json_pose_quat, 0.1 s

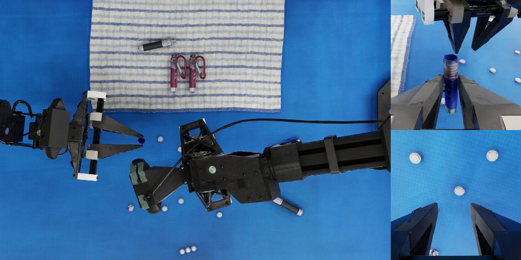R -81 -41 30, 1 -4 -100, 95 30 0, 29. L -40 83 77, -12 -98 -16, -99 11 11, 12. Camera -20 -14 860, 0 -1 -100, -2 -100 1
{"right": {"position": [-0.081, -0.041, 0.030], "rotation": [0.017, 0.592, 0.806, -0.010], "gripper": 0.029}, "left": {"position": [-0.040, 0.083, 0.077], "rotation": [0.508, 0.534, -0.543, 0.401], "gripper": 0.012}}

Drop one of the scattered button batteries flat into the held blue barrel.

{"right": {"position": [-0.078, -0.034, 0.024], "rotation": [0.009, 0.592, 0.806, -0.007]}, "left": {"position": [-0.029, 0.079, 0.071], "rotation": [0.506, 0.525, -0.531, 0.431], "gripper": 0.000}}
